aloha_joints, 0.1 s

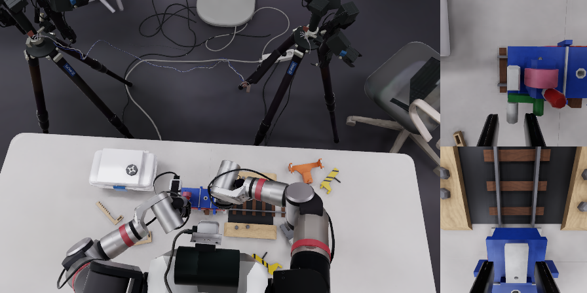R joints -76 -27 81 -76 116 -67 -107, 333 -26 93, 0 0 -100, -100 2 0, 41. L joints -26 35 -40 -115 17 85 37, 282 151 110, 26 0 -97, -2 -100 0, 25. Camera 46 -34 1358, 37 2 -93, 5 -100 -1
[-0.453, 0.617, -0.691, -2.015, 0.292, 1.481, 0.639, 0.29, -1.330, -0.478, 1.415, -1.323, 2.028, -1.176, -1.875, 0.48]

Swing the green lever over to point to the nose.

[-0.454, 0.603, -0.704, -1.955, 0.276, 1.430, 0.649, 0.28, -1.309, -0.443, 1.426, -1.256, 2.037, -1.140, -1.906, 0.49]
